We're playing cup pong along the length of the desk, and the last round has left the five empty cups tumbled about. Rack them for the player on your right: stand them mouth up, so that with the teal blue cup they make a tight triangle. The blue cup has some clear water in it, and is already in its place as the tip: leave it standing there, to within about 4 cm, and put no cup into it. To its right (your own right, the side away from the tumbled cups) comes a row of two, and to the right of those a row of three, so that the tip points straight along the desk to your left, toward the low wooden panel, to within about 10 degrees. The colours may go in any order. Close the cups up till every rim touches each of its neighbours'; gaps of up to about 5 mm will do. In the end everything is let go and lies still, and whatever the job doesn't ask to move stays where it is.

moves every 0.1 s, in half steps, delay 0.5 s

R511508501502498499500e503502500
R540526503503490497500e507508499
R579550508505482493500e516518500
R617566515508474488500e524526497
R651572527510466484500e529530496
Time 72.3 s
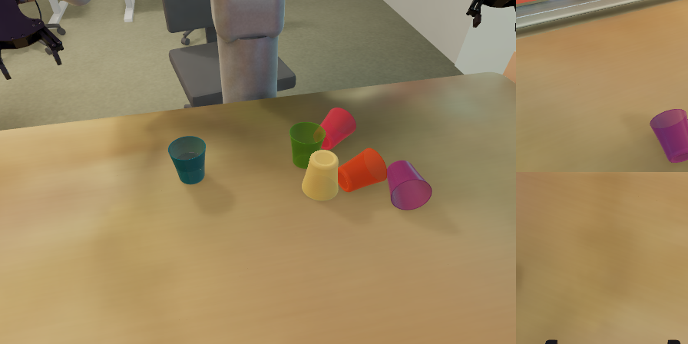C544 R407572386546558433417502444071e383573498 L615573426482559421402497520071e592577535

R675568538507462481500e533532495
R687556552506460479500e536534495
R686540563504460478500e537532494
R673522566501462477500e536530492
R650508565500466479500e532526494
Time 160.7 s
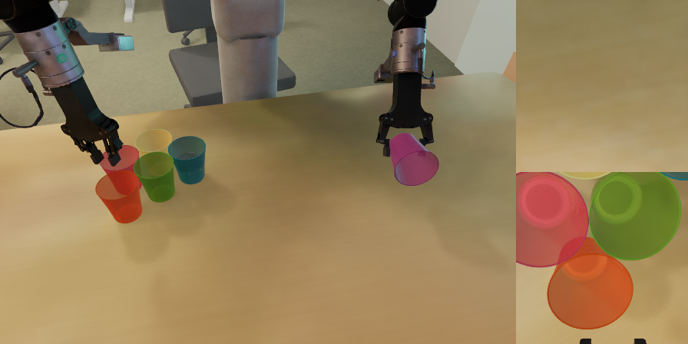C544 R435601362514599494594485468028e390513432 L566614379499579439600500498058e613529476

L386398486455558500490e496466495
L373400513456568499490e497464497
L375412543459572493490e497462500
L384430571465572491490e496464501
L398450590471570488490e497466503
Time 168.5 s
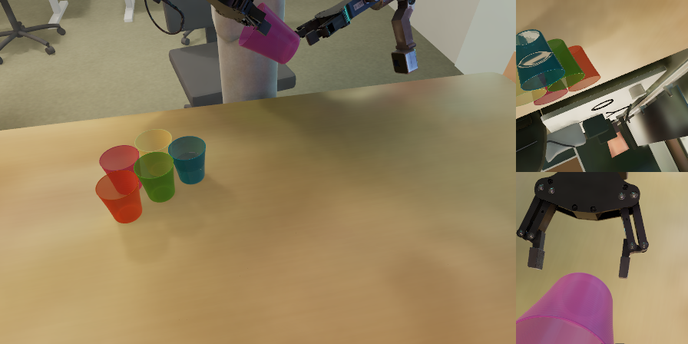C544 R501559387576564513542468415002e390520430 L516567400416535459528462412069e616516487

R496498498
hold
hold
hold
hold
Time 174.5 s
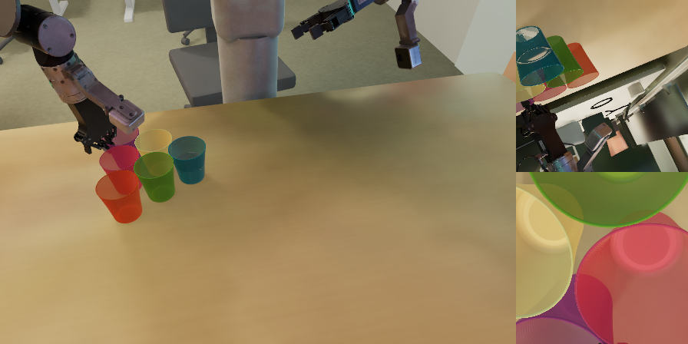C544 R421622394507599513445514418011e378520444 L517565400416534458528462412069e617516489

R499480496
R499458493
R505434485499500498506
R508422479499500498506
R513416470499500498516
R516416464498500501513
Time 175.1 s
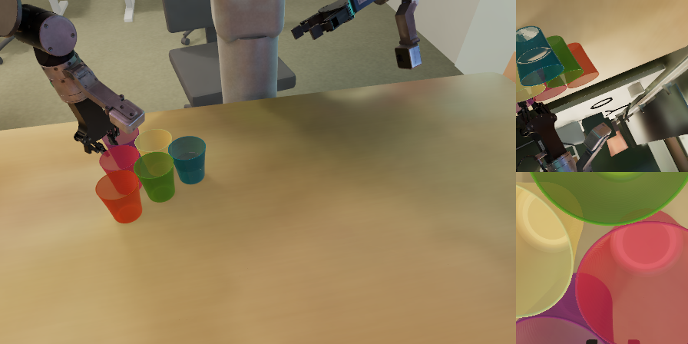C544 R421623394507599512445514418020e378520444 L517565400416534458528462412069e617516489

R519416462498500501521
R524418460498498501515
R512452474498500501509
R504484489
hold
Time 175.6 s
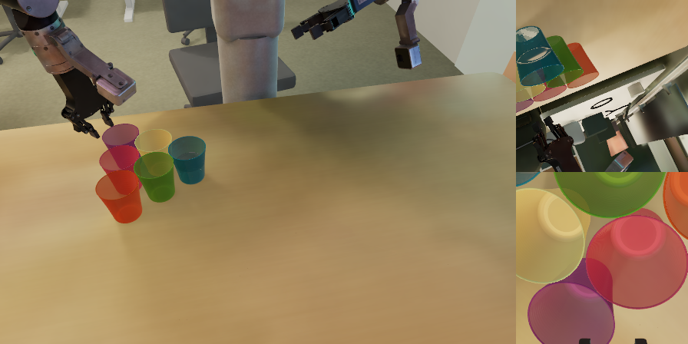C544 R423605390508599513444515418032e379514444 L517565400416534458528462412069e617516489

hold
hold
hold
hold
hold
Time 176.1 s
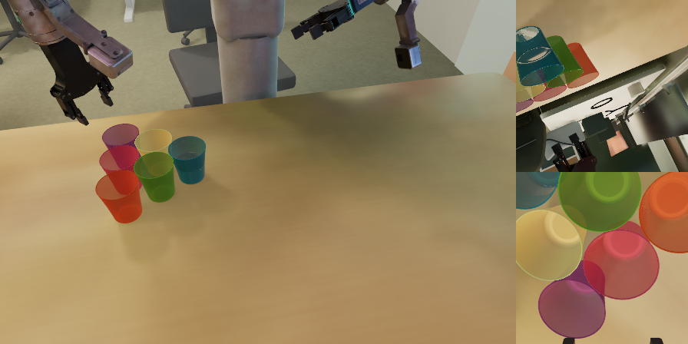C544 R426592384507599512444514418049e383507441 L517565400416534458528462412069e617516489

hold
hold
hold
hold
hold
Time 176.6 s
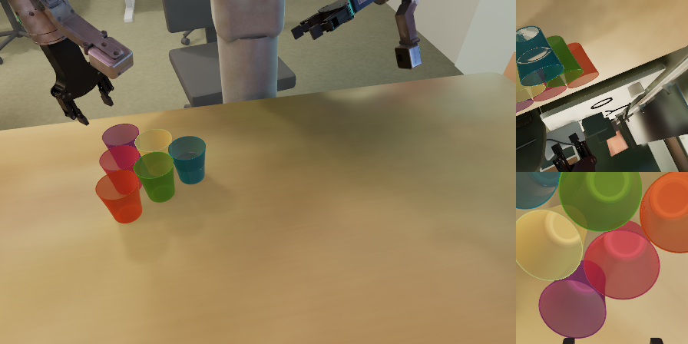C544 R426592384507599513444514418049e383507441 L517565400416534458528462412070e617516489

hold
hold
hold
hold
hold
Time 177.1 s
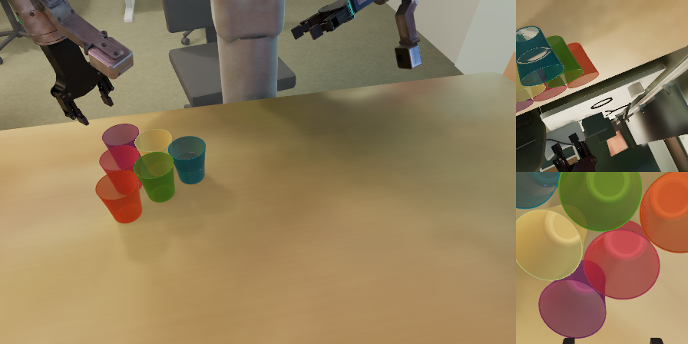C544 R426592384507599513444514418049e383507441 L517565400416534458528462412070e617516489

done
